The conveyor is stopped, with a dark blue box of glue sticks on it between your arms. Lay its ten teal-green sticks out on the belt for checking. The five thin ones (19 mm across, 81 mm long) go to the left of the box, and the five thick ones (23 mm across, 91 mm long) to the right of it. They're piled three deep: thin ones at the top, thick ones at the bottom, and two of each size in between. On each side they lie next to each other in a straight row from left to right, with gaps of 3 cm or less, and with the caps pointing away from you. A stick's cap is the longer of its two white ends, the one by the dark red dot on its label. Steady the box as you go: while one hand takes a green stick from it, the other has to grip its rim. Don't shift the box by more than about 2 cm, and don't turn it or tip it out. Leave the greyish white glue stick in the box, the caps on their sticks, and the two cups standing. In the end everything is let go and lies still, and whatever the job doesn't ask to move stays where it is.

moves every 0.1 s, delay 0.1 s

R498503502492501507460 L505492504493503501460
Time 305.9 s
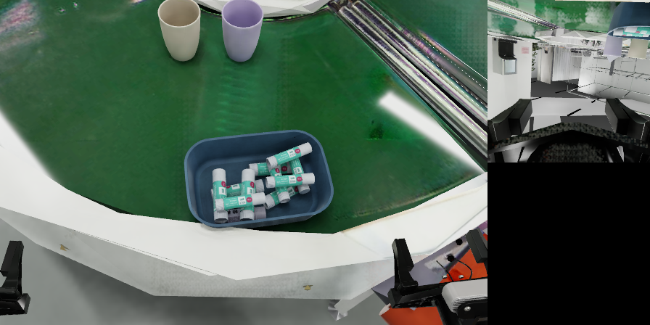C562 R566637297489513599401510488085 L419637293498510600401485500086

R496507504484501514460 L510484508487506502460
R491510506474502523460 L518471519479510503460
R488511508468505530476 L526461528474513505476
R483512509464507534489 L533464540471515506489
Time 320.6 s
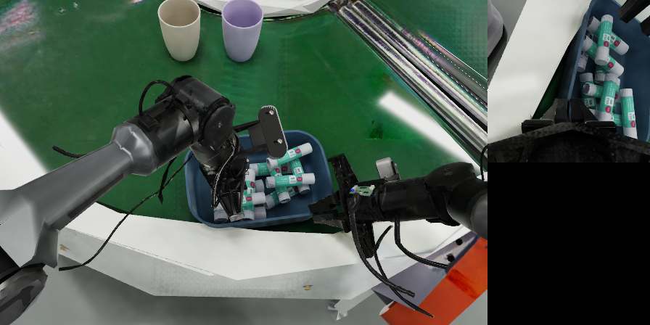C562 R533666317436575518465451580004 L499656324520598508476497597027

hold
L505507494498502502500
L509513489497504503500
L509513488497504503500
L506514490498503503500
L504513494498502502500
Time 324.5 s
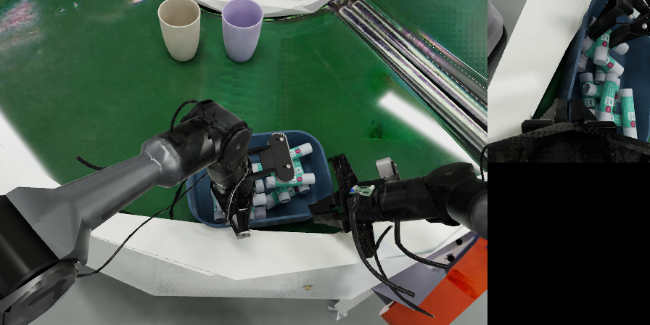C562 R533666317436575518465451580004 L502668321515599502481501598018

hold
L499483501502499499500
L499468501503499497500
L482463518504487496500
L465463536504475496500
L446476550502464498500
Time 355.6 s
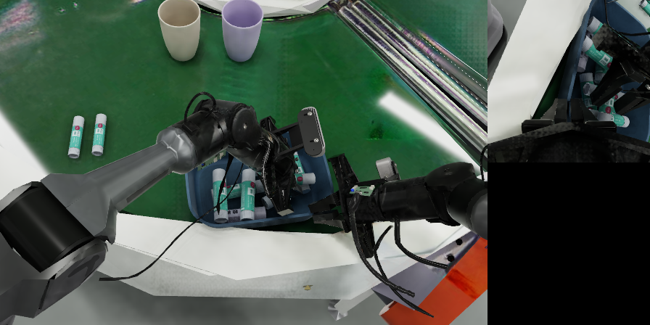C562 R533666317436575518465451580003 L526667332554584507486501599029

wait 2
L500501499500501500495
L500500499500501500495
L500500500500501500492
L500500500499500500492
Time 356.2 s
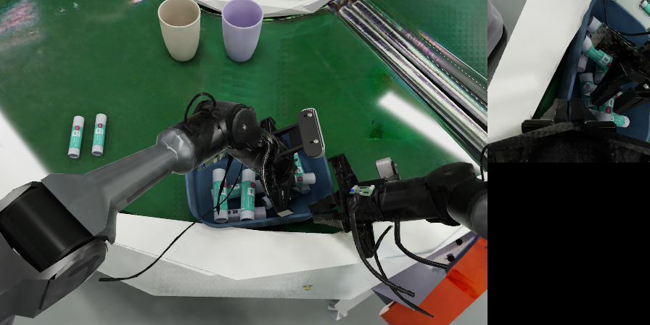C562 R533666317436575518465451580003 L526668331554584507487501599022

L500500500499500500492
L500500500500500500492
L500500500500500500495
L500500500499500500495
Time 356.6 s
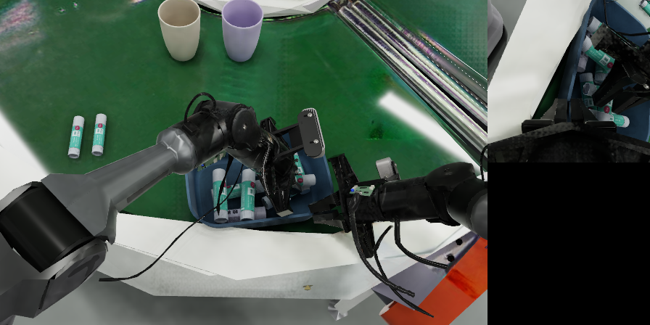C562 R533666317436575518465451580003 L526668331554584507487501599018

L500500500499500500506
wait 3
L499486500
L499472500
L481468513499489503500
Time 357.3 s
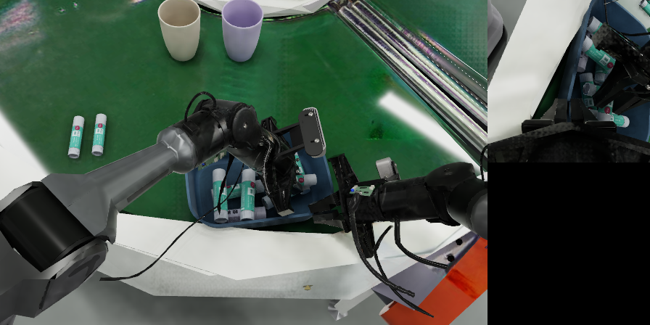C562 R533666317436575518465451580003 L526666331554584506487502599018

L462468527498477506500
L444479540498467507500
L431491548498461507500
L424500546499458506500
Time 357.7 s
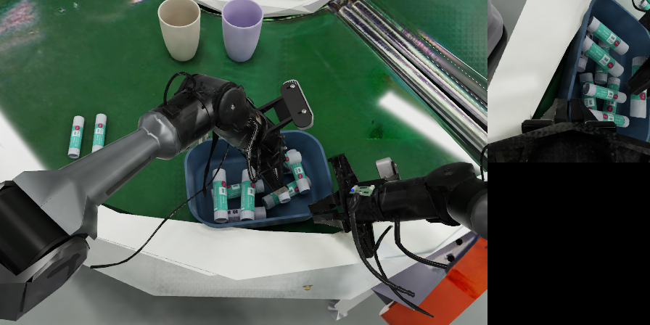C562 R533666317436575518465451580003 L513659339544588516459504591018

L423502545501458506500
L423499542504458504500
L421497539505458503500
L419495535507459501500
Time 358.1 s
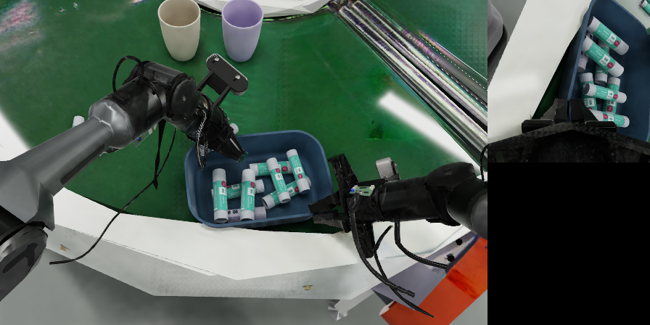C562 R533666317436575518465451580003 L488661350527591532421502562018

L417495531508459500500
L416495527510460499500
L416495523511460498500
L429511519511468499500
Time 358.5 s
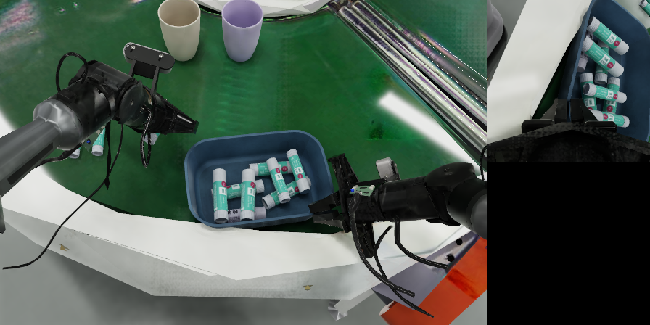C562 R533666317436575518465451580003 L465660356511589543403501524018

L443526516510475500500
L466538511508487501500
L484544507505496501500
L495541505503502502500
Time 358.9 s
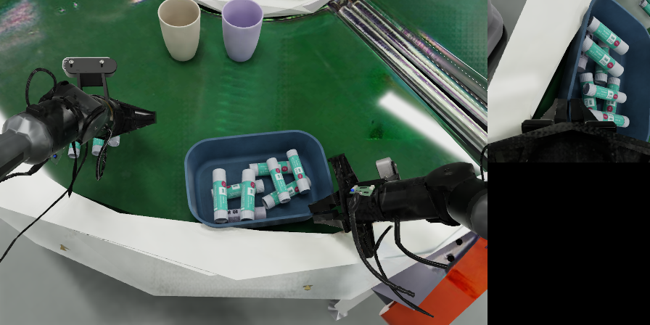C562 R533666317436575518465451580003 L448668358498586552400502493018

L497536504502503502500
L498526504502503502500
L498519503502503502500
L498516502501504503500
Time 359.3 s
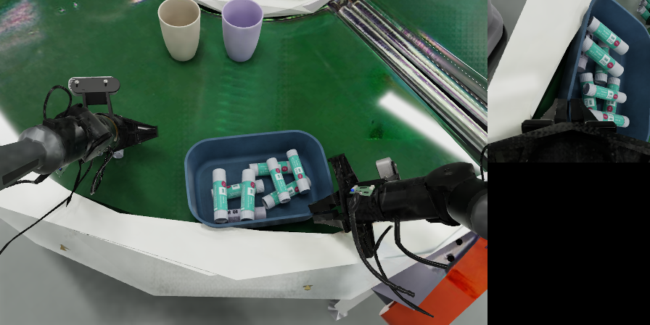C562 R533666317436575518465451580003 L448678359498585553400503492018

L497516501500504503500
L496515499499504504500
L496515498499504504500
L495515497498503504500
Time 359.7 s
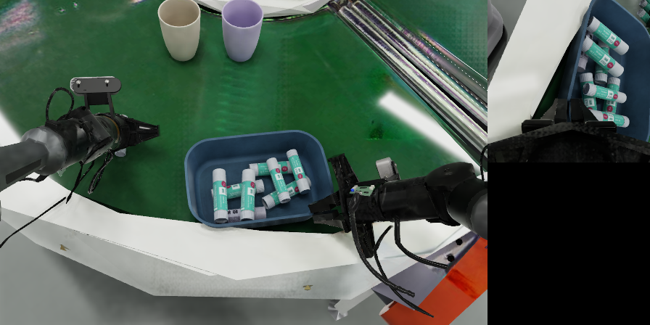C562 R533666317436575518465451580003 L449678360500583555400504493018

L494515496498503504500
L494514496498503505500
L494514496498503504500
L494515496498503504500
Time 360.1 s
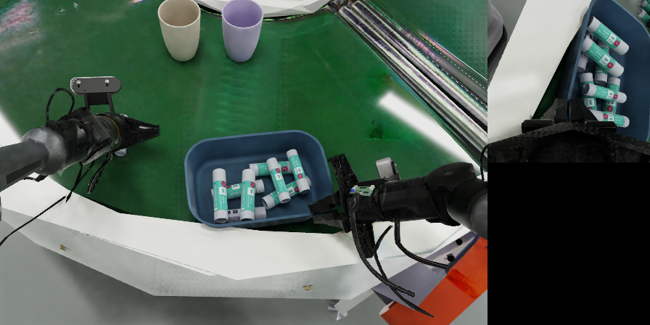C562 R533666317436575518465451580003 L449678360500583556400504493018

L494515496498503505500
L495514495497503505500
L494514496497503505500
L494515495497503505500
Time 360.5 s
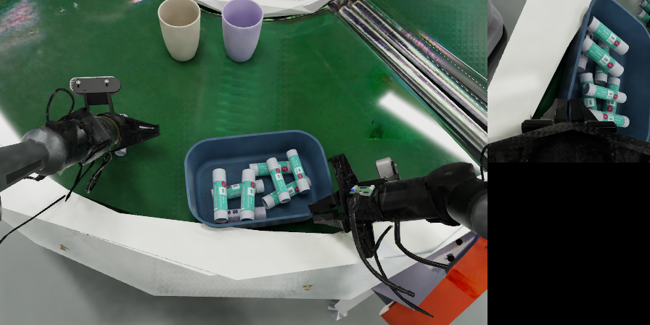C562 R533666317436575518465451580003 L449678360500583556400504493018

L494514496497503505500
L494514496497503504500
L494514496497503504500
L494514495497503505500
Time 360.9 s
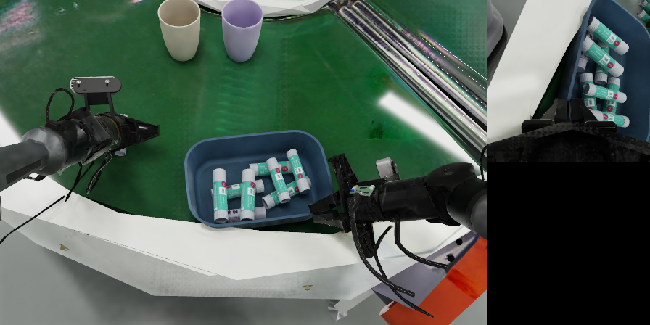C562 R533666317436575518465451580003 L449678360500583556400504493018

L494514495498503505500
L494514496498503505500
L494508495497503504514
L495501495497503504508
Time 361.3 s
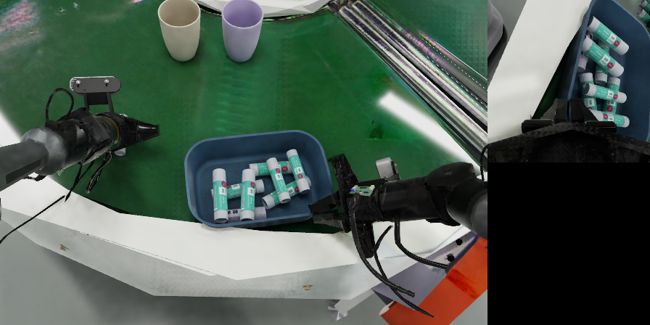C562 R533666317436575518465451580003 L449678360500583556400504493021

L494502496498503505500
L494501498499502504500
L494486500500502504500
L494472501501502504500
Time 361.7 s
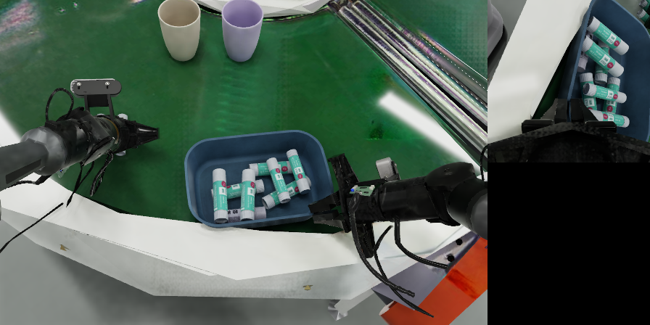C562 R533666317436575518465451580003 L448679359499585553400504493026

L500451503501502503500
L505436505501501502500
L527440501498500498500
L547451496495500494500
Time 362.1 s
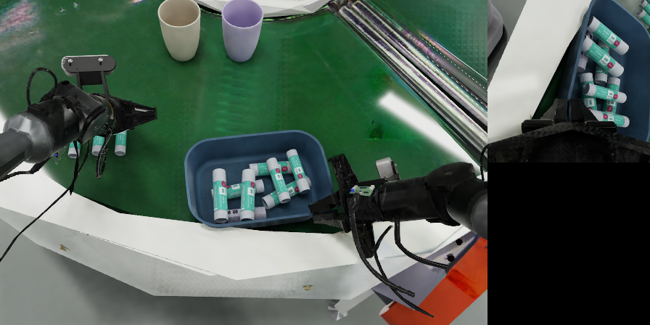C562 R533666317436575518465451580003 L450663360500585553401505491026

L563472491493499492500
L570487488492498491500
L571500484490497491500
L570505481490496492500
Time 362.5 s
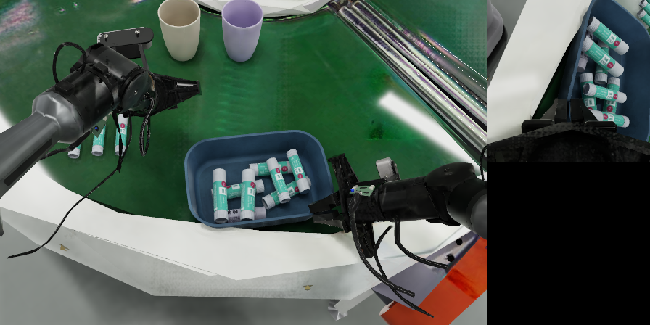C562 R533666317436575518465451580003 L472652358510588547402517488026

L567504476490496492500
L566503472489497493500
L563502466489497494500
L561502463489498495500
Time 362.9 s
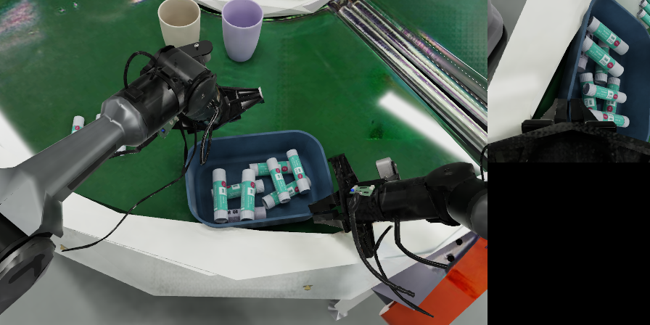C562 R533666317436575518465451580003 L497652350520591535406527482026

L553509462489498497500
L546515464490498498500
L528524476492498501500
L514529487495499503500
